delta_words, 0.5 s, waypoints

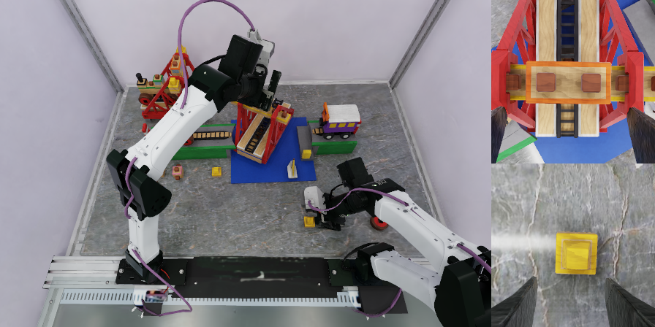R 187 795 253, -64 77 0, 1 1 100, 44. L 11 573 538, 36 64 68, 89 -1 -46, 79. Camera 850, -3 87 49, 100 3 0

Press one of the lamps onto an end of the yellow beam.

R left 15 down 34 away 5 cw 1 open 1 L right 0 open 1
